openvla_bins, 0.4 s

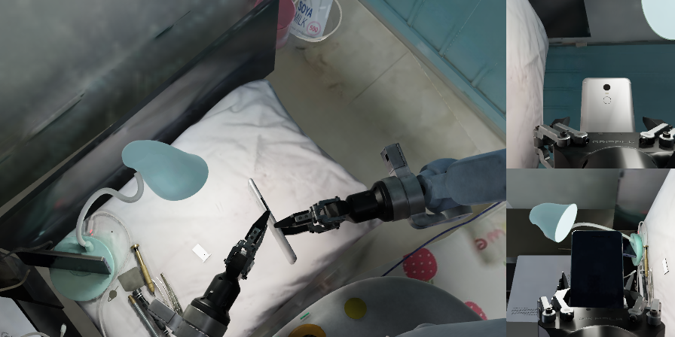R 40 100 1205, -97 25 -6, 0 25 97, 77. L 25 80 1212, 51 -83 22, 1 -25 -97, 104. Camera 1352, 0 -25 -97

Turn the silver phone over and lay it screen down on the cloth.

128 128 128 128 128 128 159 129 127 128 129 129 128 159
